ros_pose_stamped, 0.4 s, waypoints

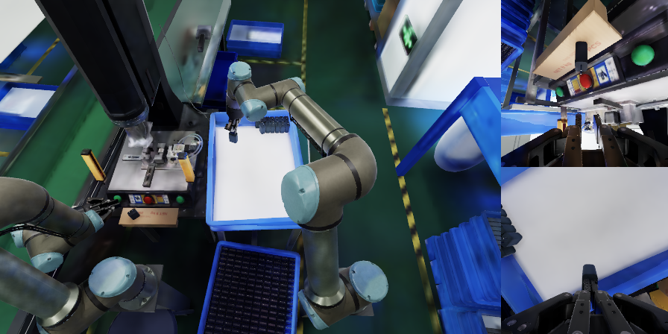R 588 50 205, 2 12 -99, -91 41 3, 4. L 301 521 75, 60 -66 -45, 74 68 -1, 19. Camera -145 -28 1070, 54 0 -84, 2 -100 1
right_pose: {position: {x: 0.5876, y: 0.0504, z: 0.2050}, orientation: {x: -0.543, y: 0.837, z: 0.045, w: 0.044}}
right_gripper: {position: 0.0036}
left_pose: {position: {x: 0.3014, y: 0.5214, z: 0.0752}, orientation: {x: 0.339, y: 0.780, z: -0.218, w: 0.479}}
left_gripper: {position: 0.0193}

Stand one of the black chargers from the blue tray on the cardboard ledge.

right_pose: {position: {x: 0.4669, y: 0.0986, z: 0.2050}, orientation: {x: -0.322, y: 0.945, z: 0.026, w: 0.054}}
right_gripper: {position: 0.0001}
left_pose: {position: {x: 0.3004, y: 0.5814, z: 0.1752}, orientation: {x: 0.291, y: 0.881, z: -0.133, w: 0.349}}
left_gripper: {position: 0.0210}
